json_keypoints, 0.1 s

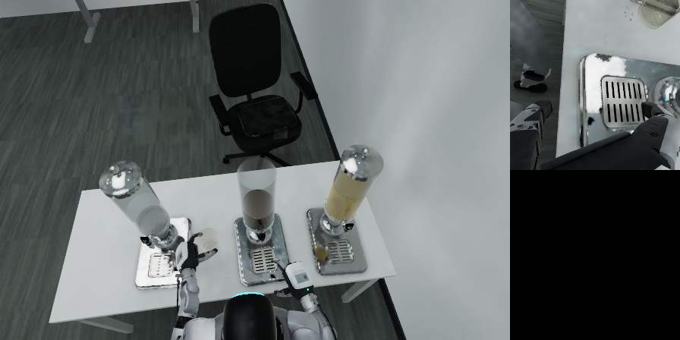R 197 -92 115, 24 60 -77, 95 4 32, 96, tips 12 79 173, 12 196 176, -1 112 105, -22 117 102, -41 127 102. L 349 173 113, 55 -75 -37, 80 60 -4, 82, tips 13 89 167, 18 191 178, 17 112 102, 38 117 97, 57 126 94. Camera -81 -27 1242, 56 -1 -83, -7 -100 -3
{"right": {"points": [168.5, -163.5, 207.0, 141.9, -93.9, 96.6, 251.8, -89.7, 133.6], "thumb": [11.9, 79.1, 173.4], "index": [12.1, 196.5, 176.1], "middle": [-1.2, 112.4, 104.6], "ring": [-21.9, 117.4, 101.9], "little": [-41.0, 127.0, 101.8]}, "left": {"points": [282.8, 263.2, 157.3, 389.1, 203.5, 111.3, 308.0, 142.4, 115.5], "thumb": [13.2, 88.9, 167.1], "index": [17.7, 191.4, 177.6], "middle": [17.0, 111.6, 101.7], "ring": [37.8, 116.9, 96.6], "little": [57.1, 126.0, 93.7]}}

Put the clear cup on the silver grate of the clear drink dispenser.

{"right": {"points": [168.6, -163.7, 207.1, 142.0, -94.0, 96.6, 251.8, -89.9, 133.7]}, "left": {"points": [284.1, 264.2, 163.7, 381.8, 197.2, 120.4, 319.5, 150.4, 122.2], "index": [17.7, 191.1, 177.7]}}
